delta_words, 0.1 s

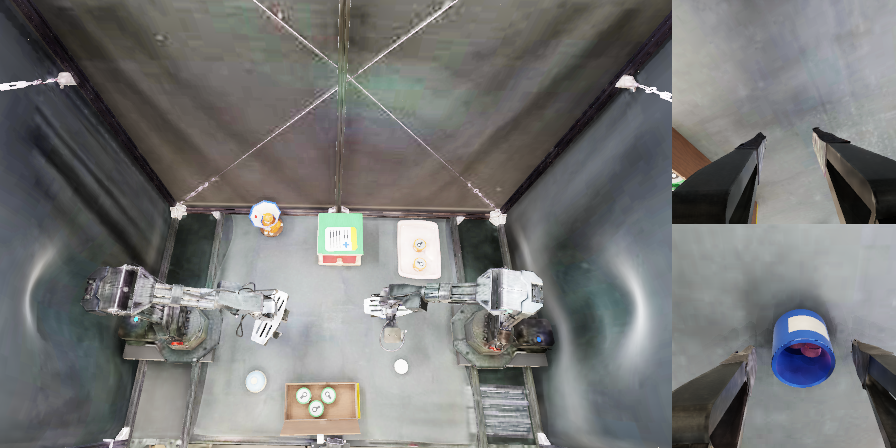R 173 1229 277, 0 100 0, -100 0 -3, 57. L -146 1148 212, 16 99 -6, 38 -1 93, 29. Camera 1258, 1 90 43, 100 -1 0

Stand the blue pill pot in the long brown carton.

R right 1 down 2 away 1 tipaway 0 close 1 L right 0 tipaway 0 open 2
